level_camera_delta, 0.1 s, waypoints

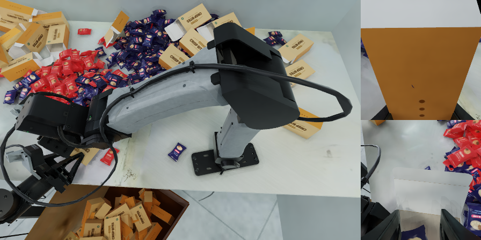R -308 449 183, -75 62 23, 36 8 93, 38. L -293 532 148, 55 24 80, 81 -38 -45, 40. Camera 599, 0 90 43, 100 0 0

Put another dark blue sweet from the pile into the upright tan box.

R507483498500499501499 L500500501500500499498
